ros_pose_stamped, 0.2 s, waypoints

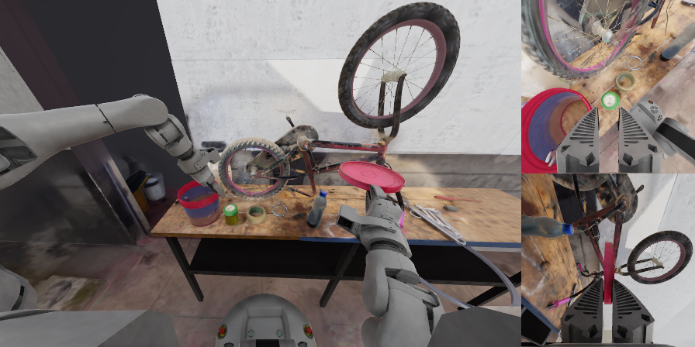R 281 -351 328, 88 -47 -1, 1 0 100, 18. L 417 212 212, 29 -25 -92, -67 -74 -1, 48. Base. Camera -112 25 627, 86 0 -51, 0 -100 0
right_pose: {position: {x: 0.2808, y: -0.3510, z: 0.3284}, orientation: {x: 0.609, y: 0.363, z: 0.361, w: 0.605}}
right_gripper: {position: 0.0185}
left_pose: {position: {x: 0.4174, y: 0.2120, z: 0.2118}, orientation: {x: 0.914, y: -0.355, z: 0.185, w: 0.064}}
left_gripper: {position: 0.0476}
base: {forward: 0.0000, left: 0.0000, turn_left: 0.000}

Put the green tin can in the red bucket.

right_pose: {position: {x: 0.2812, y: -0.3506, z: 0.3275}, orientation: {x: 0.610, y: 0.367, z: 0.362, w: 0.602}}
right_gripper: {position: 0.0000}
left_pose: {position: {x: 0.4044, y: 0.1959, z: 0.1809}, orientation: {x: 0.914, y: -0.355, z: 0.185, w: 0.064}}
left_gripper: {position: 0.0724}
base: {forward: -0.0007, left: 0.0001, turn_left: 0.001}
